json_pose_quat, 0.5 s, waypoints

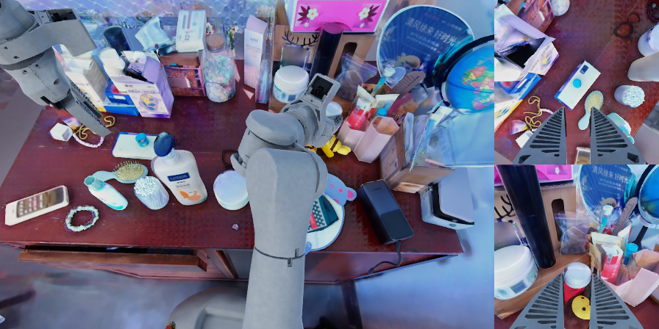R 727 -224 85, 70 -43 -57, -52 -85 -1, 47. L 589 272 150, 6 -7 -100, -76 -65 0, 45. Base. Camera 303 -86 567, 47 7 -88, 13 -99 -1
{"right": {"position": [0.727, -0.224, 0.085], "rotation": [0.123, 0.852, -0.243, 0.446], "gripper": 0.047}, "left": {"position": [0.589, 0.272, 0.150], "rotation": [0.018, 0.908, -0.416, 0.040], "gripper": 0.045}, "base": [0.000, 0.000, 0.000]}

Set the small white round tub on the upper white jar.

{"right": {"position": [0.727, -0.219, 0.088], "rotation": [0.123, 0.853, -0.245, 0.444], "gripper": 0.031}, "left": {"rotation": [0.021, 0.907, -0.418, 0.041], "gripper": 0.046}, "base": [0.000, 0.000, 0.001]}
